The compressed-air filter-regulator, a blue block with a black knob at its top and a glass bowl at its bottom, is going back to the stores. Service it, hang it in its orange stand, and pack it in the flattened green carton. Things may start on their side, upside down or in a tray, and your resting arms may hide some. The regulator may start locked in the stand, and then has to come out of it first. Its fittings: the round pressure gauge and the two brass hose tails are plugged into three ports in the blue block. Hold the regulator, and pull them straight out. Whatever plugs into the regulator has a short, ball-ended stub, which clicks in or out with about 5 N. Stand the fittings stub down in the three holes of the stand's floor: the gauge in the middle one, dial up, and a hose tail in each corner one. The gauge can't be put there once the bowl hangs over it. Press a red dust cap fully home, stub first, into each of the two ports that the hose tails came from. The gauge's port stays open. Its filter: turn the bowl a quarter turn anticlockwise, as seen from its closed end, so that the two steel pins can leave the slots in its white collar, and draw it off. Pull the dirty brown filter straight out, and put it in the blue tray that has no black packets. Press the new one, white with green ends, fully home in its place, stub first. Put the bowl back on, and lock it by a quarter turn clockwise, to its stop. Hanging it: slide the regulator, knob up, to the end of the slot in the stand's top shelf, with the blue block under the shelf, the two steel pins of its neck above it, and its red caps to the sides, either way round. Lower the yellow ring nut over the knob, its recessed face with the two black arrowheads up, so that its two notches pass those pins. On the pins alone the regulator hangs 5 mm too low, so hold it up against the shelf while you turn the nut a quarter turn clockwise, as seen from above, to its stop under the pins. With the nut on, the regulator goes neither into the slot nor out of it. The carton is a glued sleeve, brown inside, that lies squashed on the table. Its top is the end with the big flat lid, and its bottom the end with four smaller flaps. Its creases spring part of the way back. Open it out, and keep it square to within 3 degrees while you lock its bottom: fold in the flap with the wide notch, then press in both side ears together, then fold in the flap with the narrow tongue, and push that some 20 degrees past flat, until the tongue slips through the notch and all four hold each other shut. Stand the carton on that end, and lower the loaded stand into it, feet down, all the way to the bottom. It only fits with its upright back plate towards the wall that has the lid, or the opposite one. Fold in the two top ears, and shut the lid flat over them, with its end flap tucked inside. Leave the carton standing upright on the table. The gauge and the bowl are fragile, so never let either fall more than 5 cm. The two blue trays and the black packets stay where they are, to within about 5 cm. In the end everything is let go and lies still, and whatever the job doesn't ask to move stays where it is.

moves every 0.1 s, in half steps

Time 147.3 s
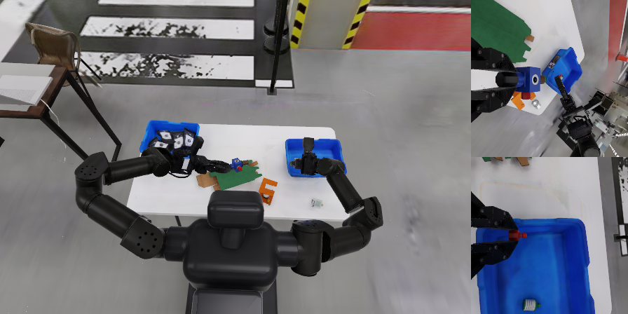C560 R575802414496587549599509492017e609728310 L489764389586549514539455420025e376691333

R449470485521494504490 L504486502481496490490
R435466478522490505490 L503486503477496488490
R459484482513492503490 L501490504489498493490
R462482485513494503490 L501490504489498493490
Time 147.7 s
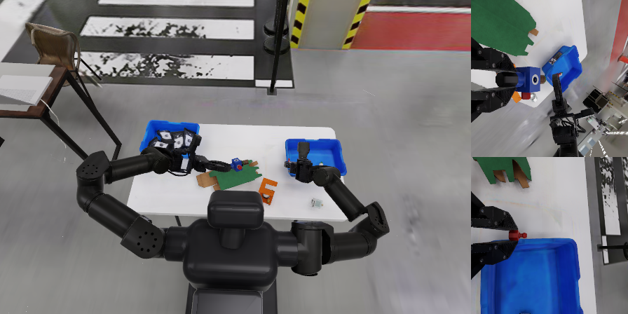C560 R566796412492579560599512498017e612728303 L489763389588546510538443427025e376691334

R449470485519494505490 L504486502481496490490
R433466478522490505490 L503488503477496488490
R460484483513494503490 L503490503488498492490
R458486483513494503490 L501492504489496493490
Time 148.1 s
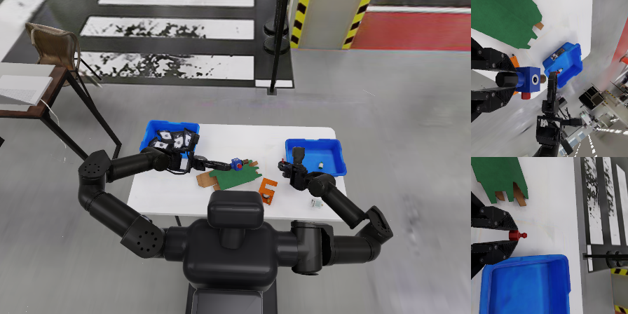C560 R556790409487571570599514504017e613728298 L489762389591541507536432436025e377692335

R446474485521492504490 L503486503481496490490
R431474476522490505490 L503486503477496488490
R433482472522490505490 L503486503477496488490
R429484470523490507490 L501488502477496488490
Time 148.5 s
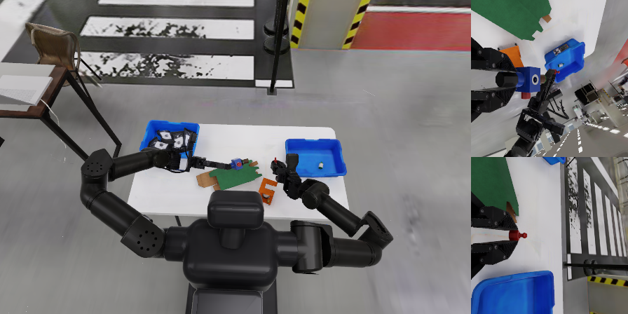C560 R545784406481556580598515512017e613730293 L489761389594535503532419450025e378692337

R430490472521490506490 L503488503480496488490
R430492472521490506490 L503488503478496489490
R429492473523490507490 L501488502476496486490
R432498473519490508490 L500488503479496486490
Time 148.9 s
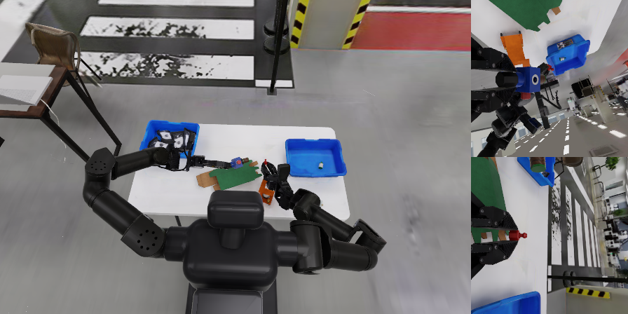C560 R531780402473540588596516522017e610736288 L489759389596527501526410465025e380693338

R432500473518490506490 L500492503478494489490
R433498475522490505490e462550472 L501490502476494489490
R434502473521492506490e460548473 L500492500477496491490
R440502477521494506490 L500494500477496488490
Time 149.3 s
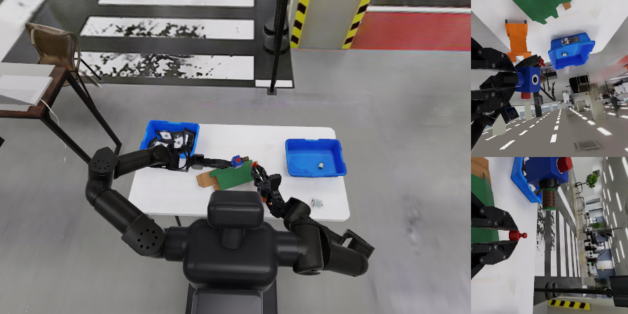C560 R518778398467524591594515530017e603745284 L489757389598520500520404482025e381695340

R431498476522490505490 L499494498474496487490
R436502475519490505490 L497500497477496491490
R443502477519492505490 L497496500480496491490
R445500480518494503490 L499496498480496491490
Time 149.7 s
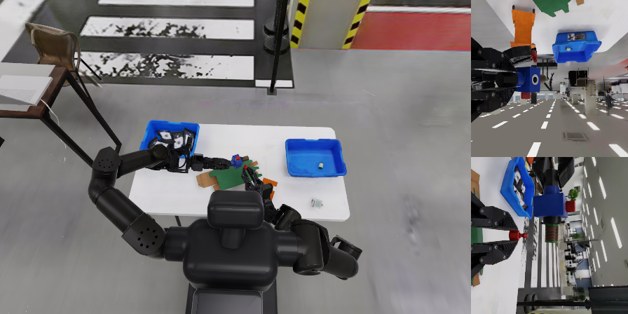C560 R506776394461507592592512538017e595752282 L489756389599513501513401498025e383696341

R452504482514494504490 L500498500482496491490
R460500486513494503490 L499500498484498493490
R474502490508496501490 L499500498489498496490
R481494495 L497498500491498495490e497512497
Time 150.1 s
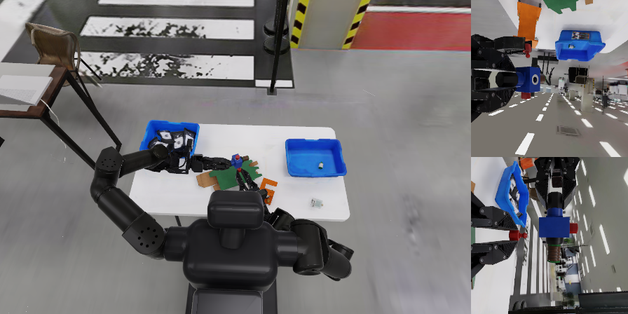C560 R499776391458500591590511542017e590756282 L489756389600509501509401508025e384698342

R486486499504498502490 L499498498488498494490
R487482500e491506495 L498492504489496493490
R487486500503498500490 L501488504492496494490
R492486499503498500490 L501490504492498494490
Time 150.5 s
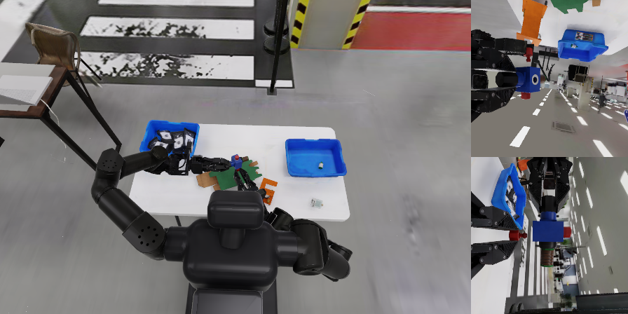C560 R497773391457497590590511543017e589756281 L489756388600506502505401516025e384699342

R490486500 L500492503491498495490
R490486500504498499490 L501492502491498495490
R493490501 L500494500495498497490
R496496501
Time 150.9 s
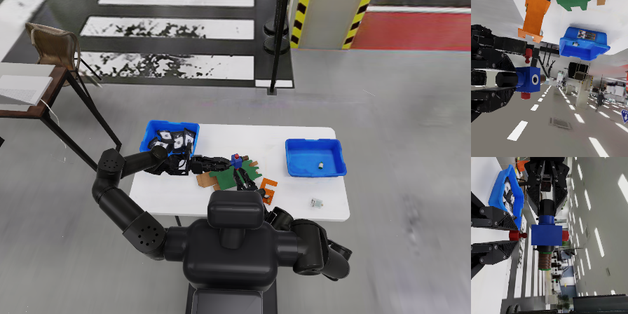C560 R496771391457496590590509543017e589756282 L489754389600503503503402520025e384700342

hold
hold
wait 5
R500494497501502504490
R499490496504502507490
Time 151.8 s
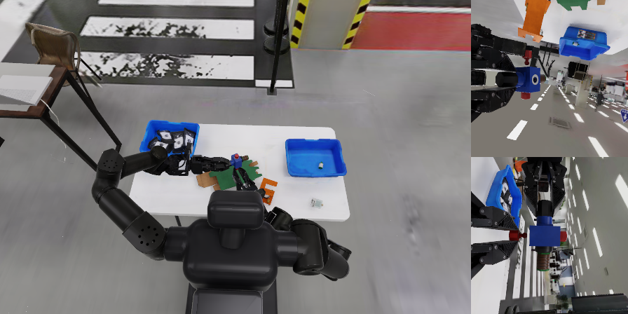C560 R496770391457494590589511543017e588757282 L489754389600503503502402520025e384700342

R500492497
R500496500
R501492502
R503492503
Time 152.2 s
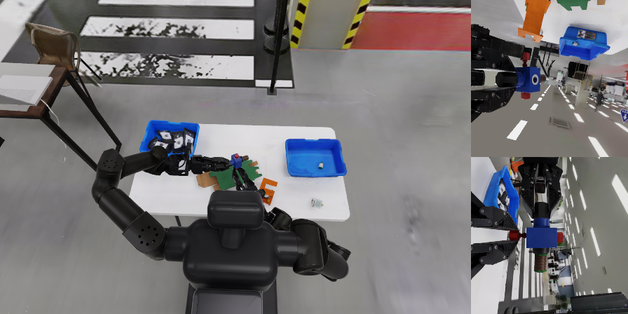C560 R495768391457493590589512544017e588757282 L489754389600503503502402520025e384700342

R504488505
R505484506
R504484505
R504480505 L502504499
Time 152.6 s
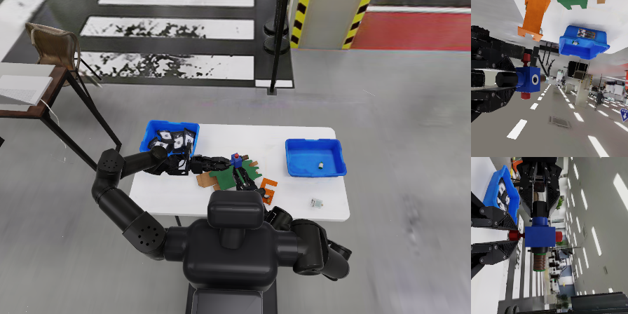C560 R496767391457494590590511543018e588756282 L489754389600502504502402520025e384700342

R501476504 L500504500
R501476504
R500476503
R501478504
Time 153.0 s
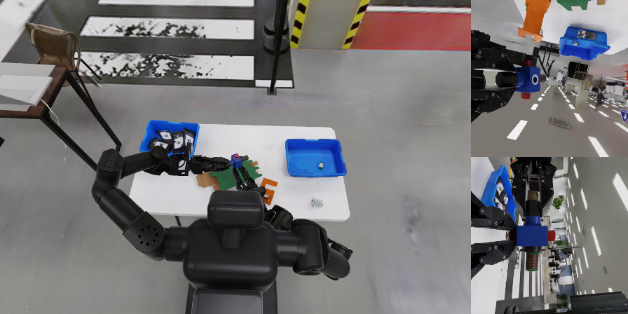C560 R496765392457494590590511543018e589756282 L488754389600503503502402520025e384700342

R501480504
R501474504
R501470504
R501470504
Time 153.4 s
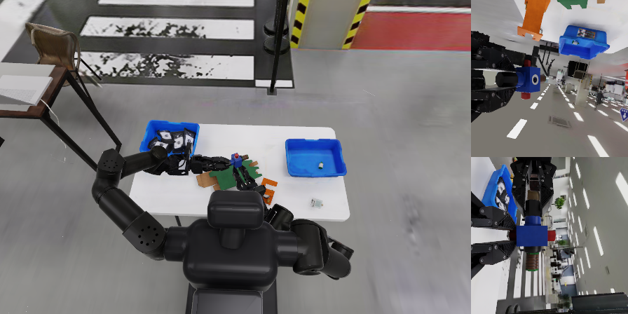C560 R496764392457496590590511543018e590756283 L489754389600502504501402520025e384700342

R501466504 L502504499
R501462504505500503490 L500504497
R499460506505500503490 L500506497
R500500500500500500490 L500508497
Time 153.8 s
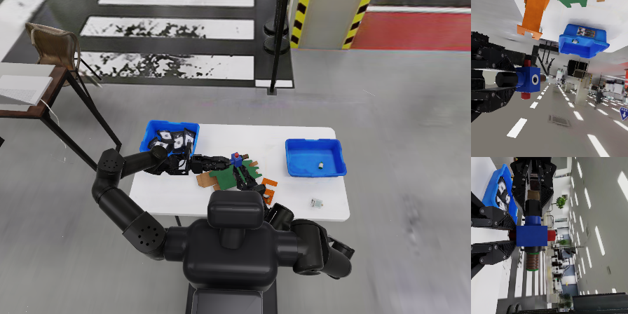C560 R496764393457497590590511543018e591755283 L489753389600502504501402520025e384700342

R500500500 L499508496
R500496500 L499506496
R501490502 L500502497
R501490502
R500494500505500503490
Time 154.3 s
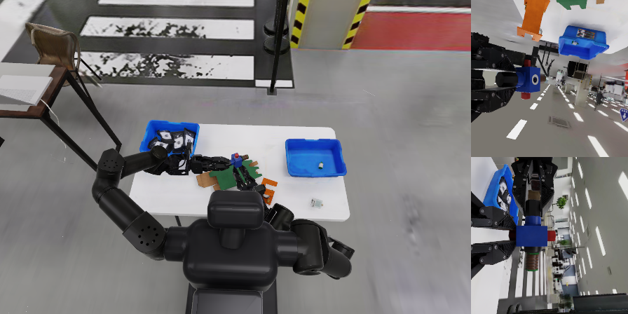C560 R496765392457496590590511543018e590755283 L489754389600502504502402520025e384700342

R498496501509500508490
R498498501505502506519
R500498500501500502519
R500496500500500500516
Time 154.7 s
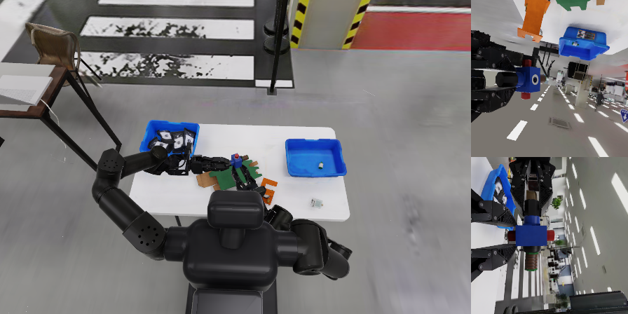C560 R496764392458493590589512543032e589756282 L489755389600503503503402520025e384700342

R500496500501500502507
L501494502
R501506502 L500494503
R501506502 L500496503
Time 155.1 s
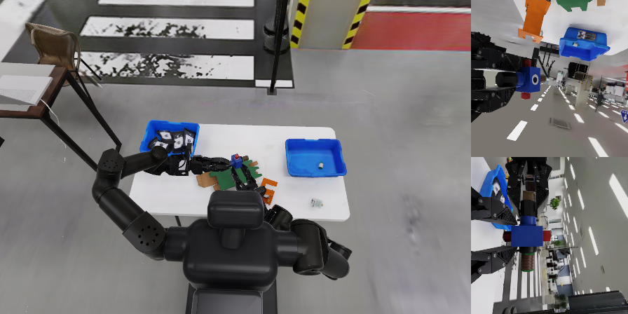C560 R496764392458492590589512543036e589756282 L489755389600503503502402520025e384700342

R503504500
R511518478
R519534454
R532528453487492506506
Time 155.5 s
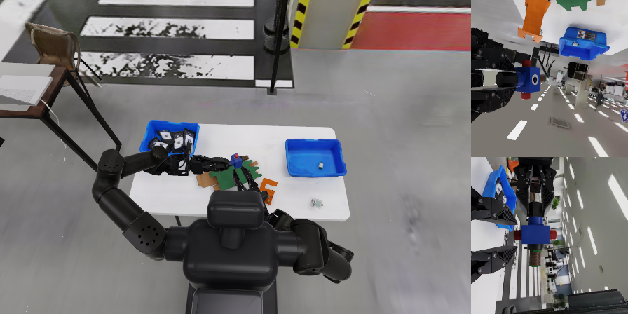C560 R499767387457493590589514544037e591754279 L489755389600503503502402520025e384700342

R541504462476486515506
R546472478477486519505 L503504503514498499490
R541466484477484519500 L504512505530496496490
R538464492477482519500 L504512505536494497490
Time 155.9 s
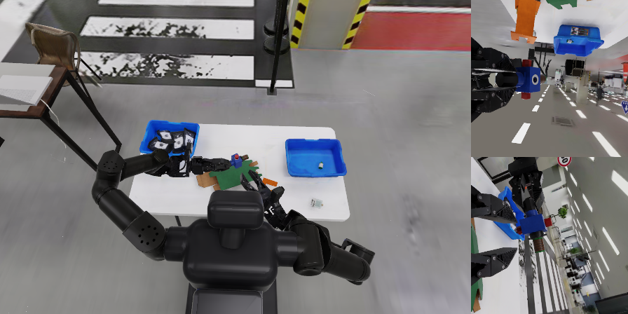C560 R508764383447503585580535549042e605742278 L489757389600502506501400507025e383702341

R536466497477484519500 L506510508536494497490
R529468507477484519500 L506506508537494495490
R524470514477484519500 L506508508537494495490
R518472529478484518500 L505508506535494495490
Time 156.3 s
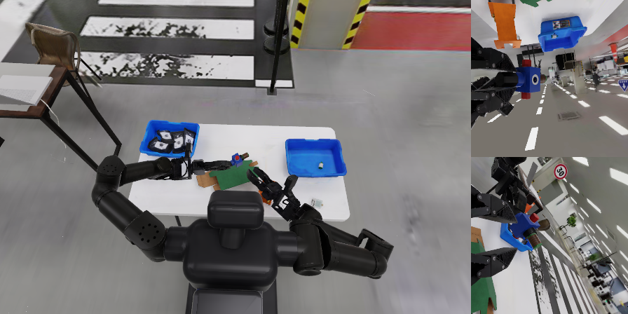C560 R513759385436510576567556549042e614729282 L490760391599497510499402480025e382705340

R512476537478484518500 L505508506535494495490
R509476546478484518500 L505510506536494497490
R507478553477484519500 L506510508536494497490
R507478556480486519500e492510535 L508508506535494495490
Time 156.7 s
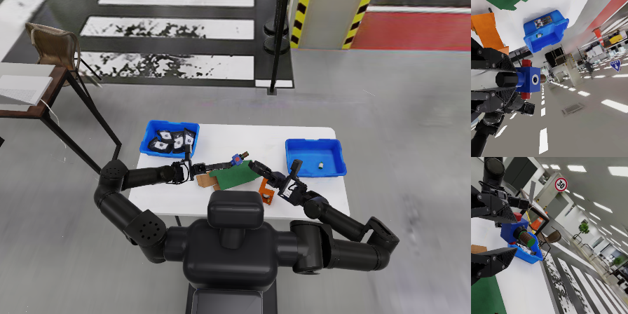C560 R514756393425513565551574544042e616725289 L490762392599492513498411455025e383710339

R506480552484488515500e488518533 L507508505530496496490
R507486541488492510500 L504506505522496498490
R506490523495498504500 L506504508526496497490
R502494509 L508506509534494498490
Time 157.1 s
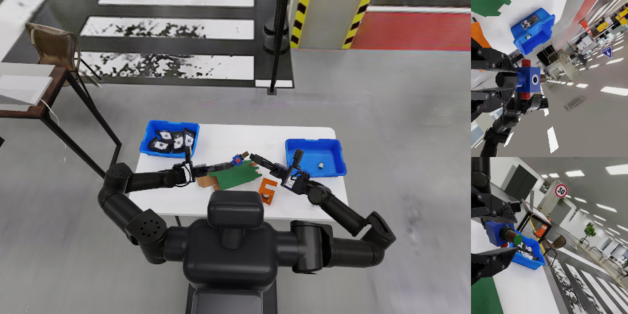C560 R515754399422513561545580540042e615727293 L491764393598488513499421438025e385714339

L506510508536494497490
L505512509536494497490
L505506506522496498490
L505504506520496496490
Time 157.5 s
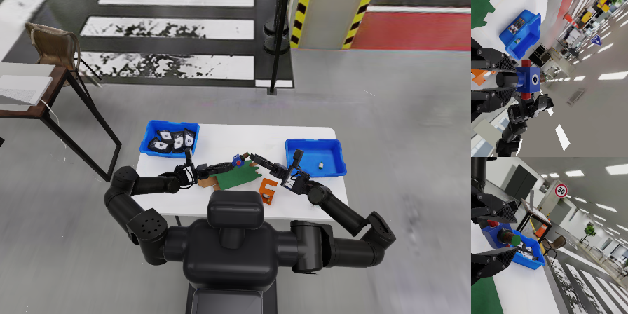C560 R515754399422513561545580540042e615727293 L492767394598484514500435424025e388720340

L505504509529496497490
L505506506522496498490
L504504507523496497490
L504504507530494496490
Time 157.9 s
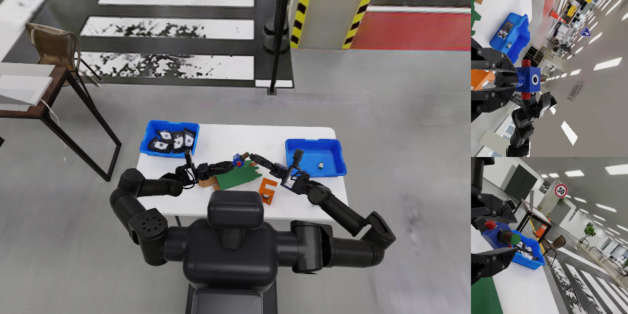C560 R515753399422513561545580540042e615727293 L493769395597479513501450413025e392725340

L505506506523496497490
L503502503509498498490
L501494504
L501492504
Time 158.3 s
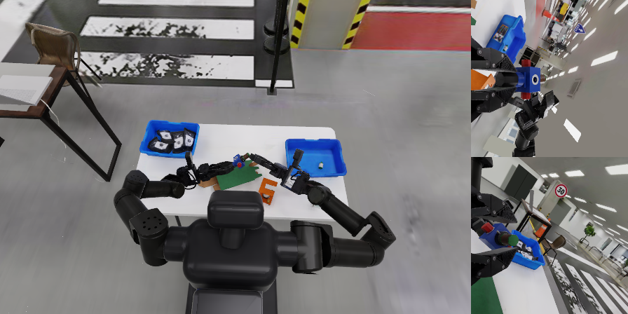C560 R515753399422513561545580540042e615727293 L493770395597478513502456410025e394728340

L499492506
L499494506
L500496503
hold
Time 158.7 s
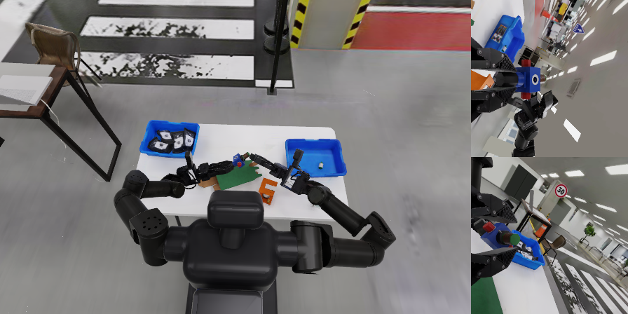C560 R515753399422513561545580540042e614728293 L493769396597478513502456410025e394728340

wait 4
R488506510500500503500
R475510520497500505500
R471516524495500504500
R473512524497500503500
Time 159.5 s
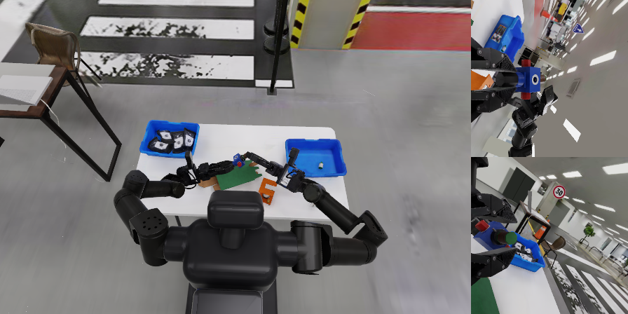C560 R510755403421512561542582539042e611733296 L493769396597477513502456410025e394728340

R481508515
R494504505498500501460
R501504502500500500460
R501504502500500500469
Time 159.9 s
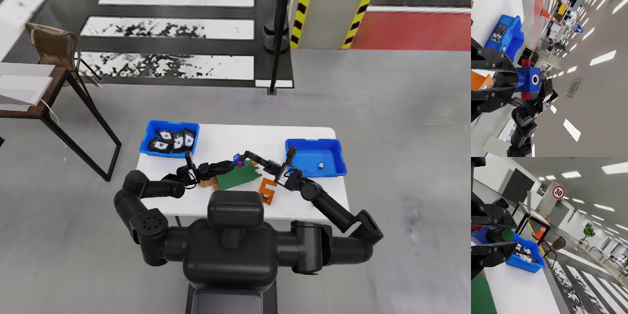C560 R508756404421511561542582538022e609735298 L493769396597477513502457410025e394728340

R500504500500500500479
R499502498500500500479
R500502497500500500479
R506500501
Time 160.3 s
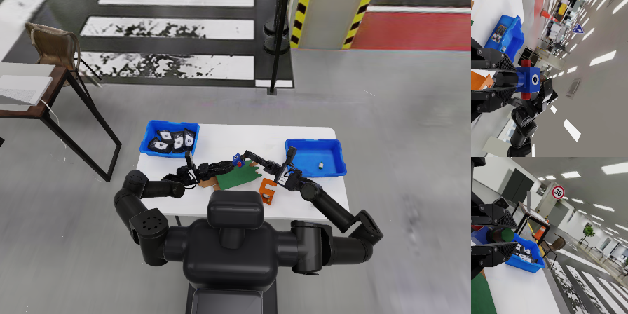C560 R508756404421511561541583538022e609735298 L493769396597478513502457410025e394728340

R510496502
R514492504
R518490509
R524482514
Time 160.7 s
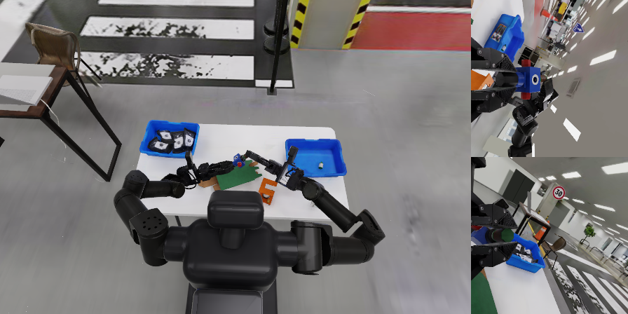C560 R510755405421511560541583538022e610734298 L493769395597477513502456410025e394728340

R530480514
R520486509
R508494506
R501496502
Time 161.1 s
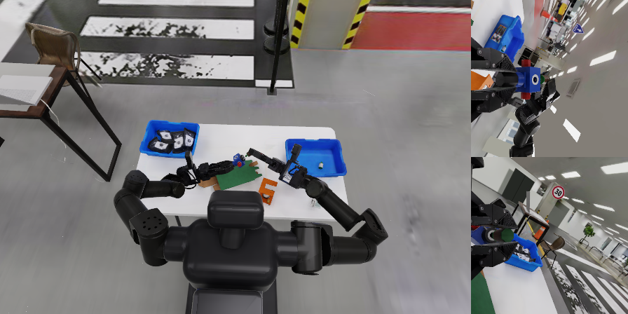C560 R513753406421511561541583538022e611731298 L493769396597477513502456410025e394728340

R501496502
R501496502
R501496502
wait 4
R526516507494502489490
R551532512488504479490
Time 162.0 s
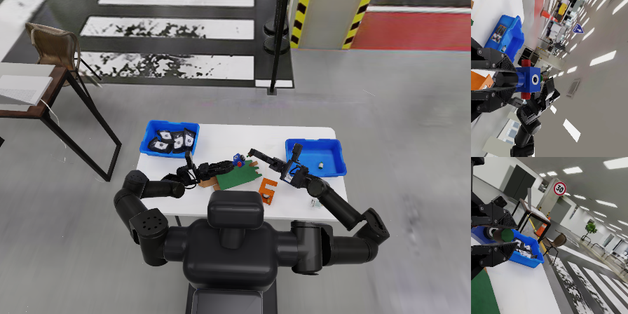C560 R516755406422517561546582535022e612729298 L493769396597477513502456410025e394728340

R561532518489506478490
R558530517489504478490
R561536515487504477490
R558530517488506479490
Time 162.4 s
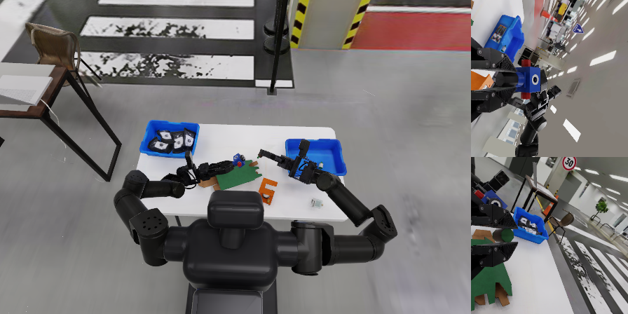C560 R528762410429535561560576526022e615723299 L493769396597477513502456410025e394728340

R557532516488506479490
R561534515487506477490
R558534514487504477490
R555534514488504479490
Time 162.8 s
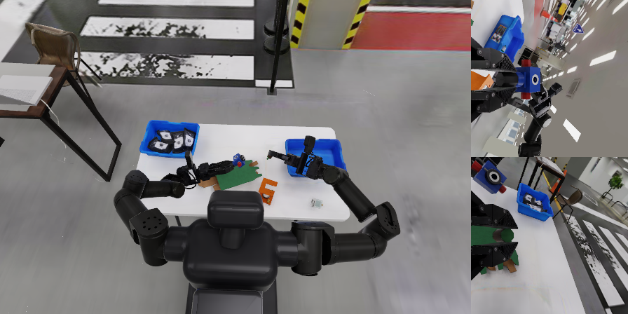C560 R540769412438552559573567517022e616720301 L493769396597477513502456410025e394728340

R559536516488506476490
R555534514488506479490
R554530515488504479490
R558536514487504477490
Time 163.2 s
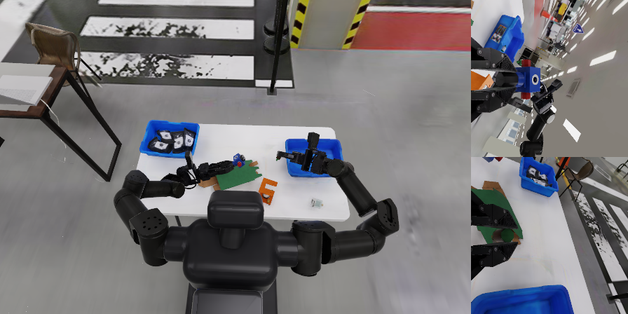C560 R553777415450567555583555508022e615719305 L493769396597477513502456410025e394728340

R554532515488504479490
R555534514488506479490
R559536516487506477490
R555534514488504479490
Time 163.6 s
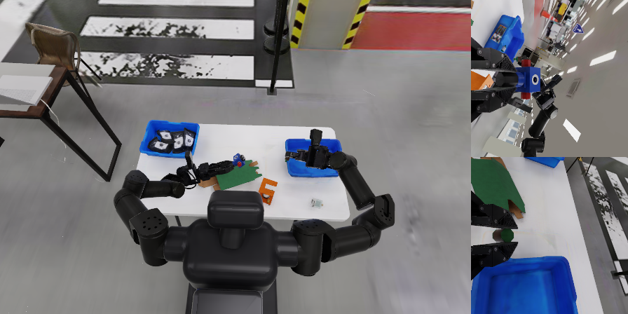C560 R565784417464579550591541501022e613719311 L493769396597477513502456410025e394728340

R554532515488504479490
R558536514487506477490e476510537
R555532514488506479490e476510537
R554530515488506482490
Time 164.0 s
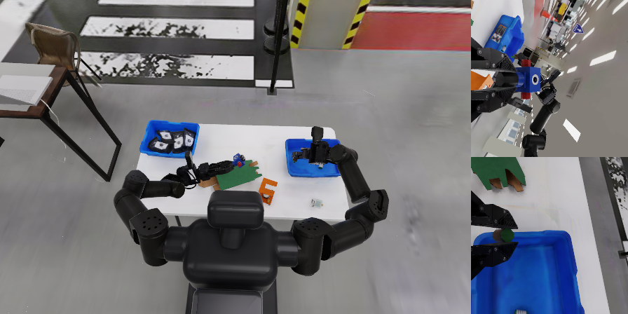C560 R577791420479588544597526494022e609720318 L493769396597477513502456410025e394728340

R561532518487506477490
R555534514488504479490
R551536512488504479490
R556542511485504479490
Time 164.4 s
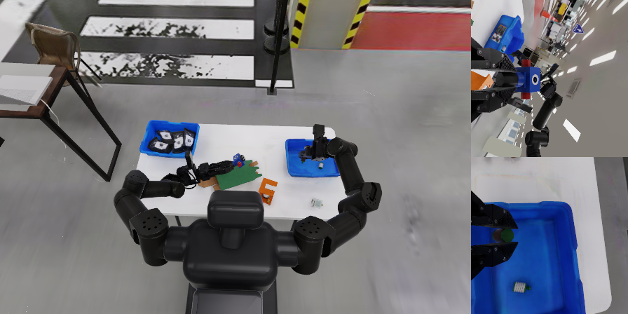C560 R589798423496593536599509489022e603720327 L493769396597477513502456410025e394728340

R551540512486504480490
R533544512493504488490
R515556509496502495490
R505562503
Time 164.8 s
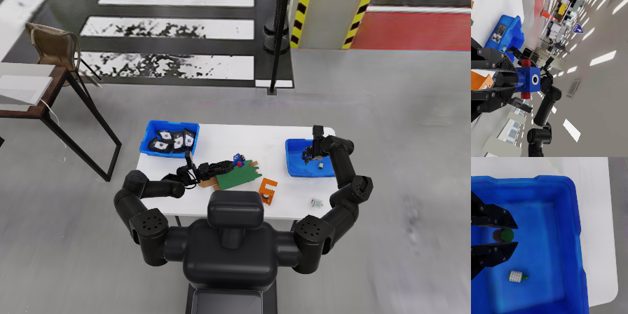C560 R595808425503595532599501487022e597720333 L493769396597477513502456410025e394728340

R503552503
R501542502
R502524499
R500520500
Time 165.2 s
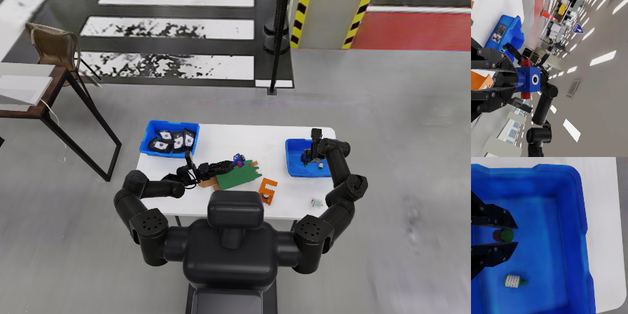C560 R595814426503595531599501487022e594722335 L493769396597477513502456410025e394728340

R501524502
R500524500
R500518500
R498516501
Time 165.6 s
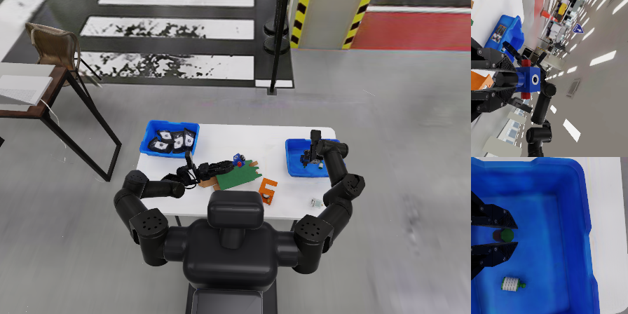C560 R595818427503595531599501487022e592723336 L493769396597477513502456410025e394728340

R498518501
R500518500
R502514499
R502508499
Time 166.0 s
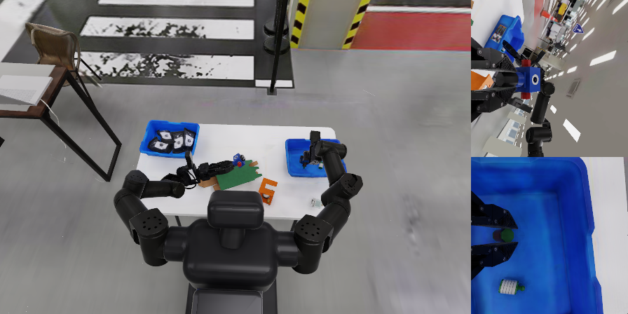C560 R595820427503595531599501487022e591723337 L493769396597477513502456410025e394728340

hold
hold
hold
R499502498499500498519
R499502498499500498519
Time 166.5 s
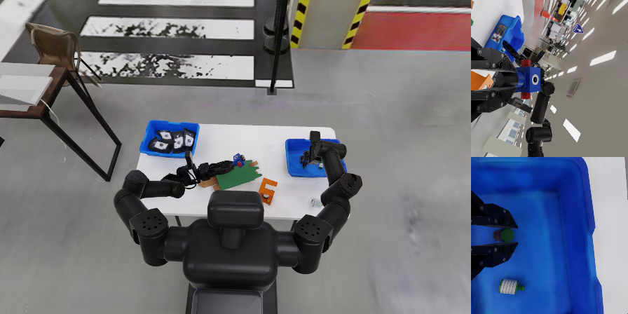C560 R595821427504595531599500487028e591723337 L493769396597477513502456410025e394728340

R499500498500500500517
R500500500500500500507
hold
hold
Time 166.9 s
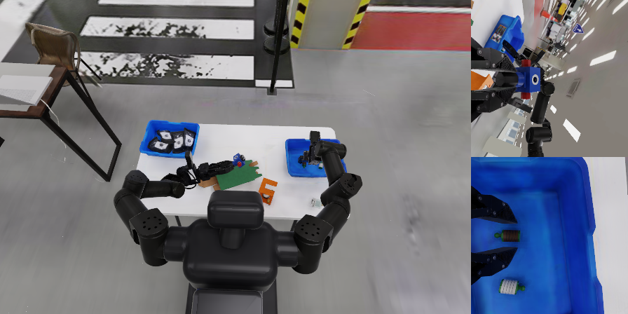C560 R595821427504595531599500487040e591723337 L493769396597477513502456410025e394728340

hold
hold
R499470496
R498442491
R520442489503504500500
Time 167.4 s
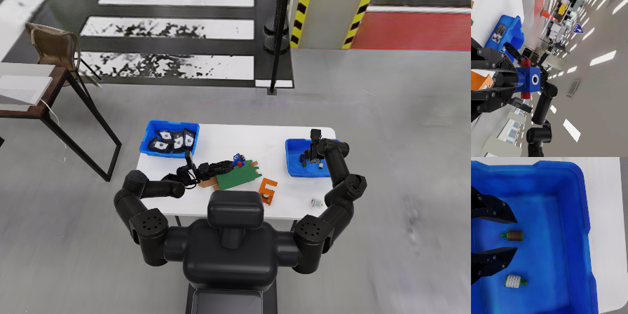C560 R596814426504595531599500486040e595722335 L493769396597477513502456410025e394728340

R537458482506510501500
R558488476504514499500
R560508482504516499500
R553516483504514499500
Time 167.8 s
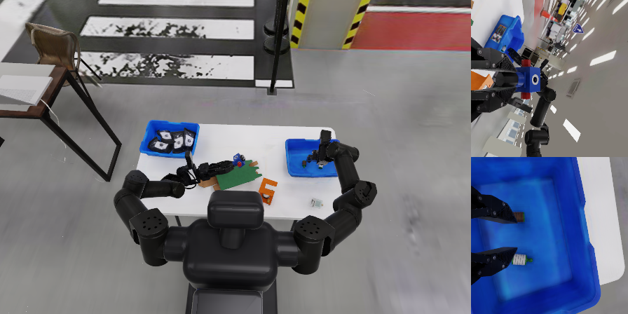C560 R606811422508594533597500477040e601722328 L493769396597477513502456410025e394728340

R531510488503508500500
R525508490503506500500
R523506494503506500500
R528506490500508500500
